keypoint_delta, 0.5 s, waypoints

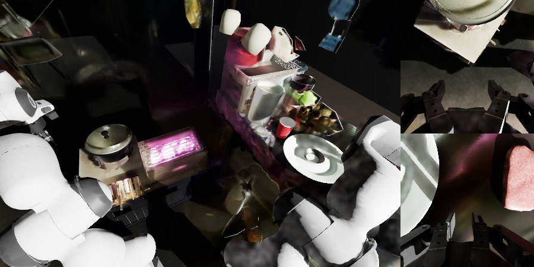R 734 622 432, 17 97 17, 99 -17 -3, 27. L -623 604 509, 0 100 0, 84 0 -55, 64. Camera 1114, 2 71 71, 100 -3 0

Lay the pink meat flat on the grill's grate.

R631502479468497505469511495 L500500500496500502504500498
